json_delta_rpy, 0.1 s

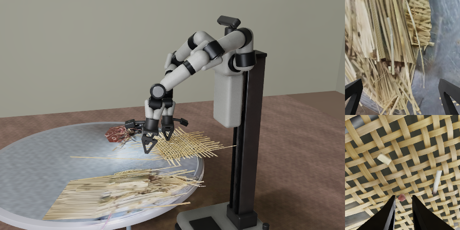R 291 -84 24, 0 1 -100, 30 95 1, 19. L 507 269 160, 20 -5 -98, -29 -96 -1, 89. Camera 910 1703 847, -32 -88 -34, -94 34 0

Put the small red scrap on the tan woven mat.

{"right": {"position": {"x": -0.4, "y": -2.0, "z": 15.1}, "rotation": {"roll": 0.1, "pitch": 0.0, "yaw": 0.0}, "grip": 0.65}, "left": {"grip": 1.00}}
